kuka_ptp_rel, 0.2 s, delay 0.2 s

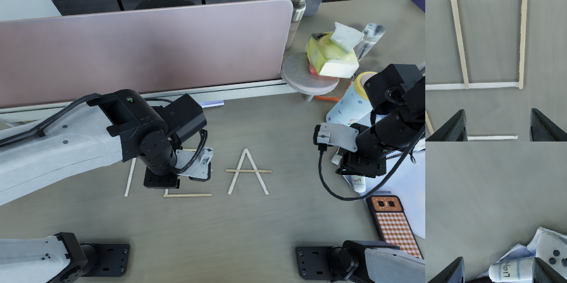R joints -1 79 62 -73 0 -70, 220 -314 124, -1 0 -100, 93 -36 -1, 49. L joints -47 93 71 -68 0 43, 192 104 103, 0 2 -100, -100 0 0, 49. Camera 60 -3 554, 44 1 -90, 1 -100 -1

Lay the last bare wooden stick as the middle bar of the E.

END
